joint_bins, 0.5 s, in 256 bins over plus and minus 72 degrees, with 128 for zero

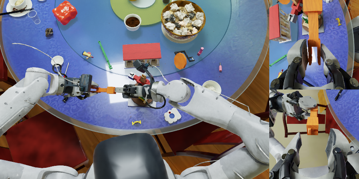R joints -124 53 134 -116 102 -3 25, 367 49 319, 17 91 -38, 23 -41 -88, 50. L joints -65 -33 68 -108 27 -51 19, 385 156 279, 11 -81 -58, -96 7 -27, 24. Camera 58 -22 1139, 36 1 -93, 1 -100 -1

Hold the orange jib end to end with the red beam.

127 130 129 129 129 128 126 97 127 127 129 128 127 128 128 0
